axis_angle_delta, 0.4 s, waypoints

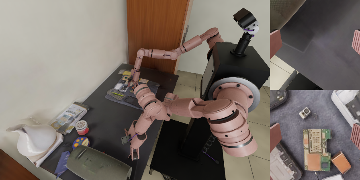R 560 -92 30, 17 26 -95, 83 -56 -1, 81. L 335 451 130, 30 3 -95, 62 -77 17, 81. Camera 178 738 759, 30 -72 -63, -92 -38 0

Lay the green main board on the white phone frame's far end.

right position: 0.0 -0.1 0.0; rotation: 0.22 -0.36 -0.90 0.3; gripper: 5.2
left position: 0.0 0.0 0.0
